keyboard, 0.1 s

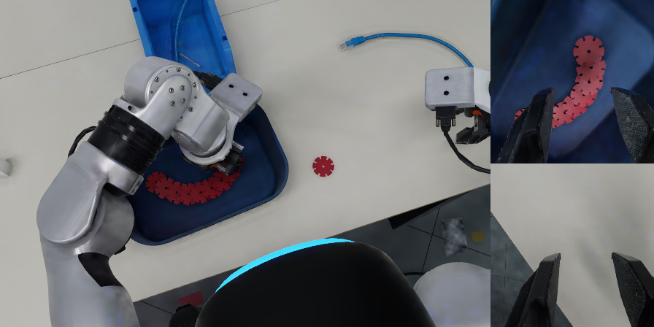R 299 623 249, -10 100 0, 13 1 99, 41. L -38 627 202, 8 99 8, 84 -2 -55, 45. Camera 693, 0 96 30, 100 0 0

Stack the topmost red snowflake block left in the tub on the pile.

R> x1 L> d4 f7 w4 q1
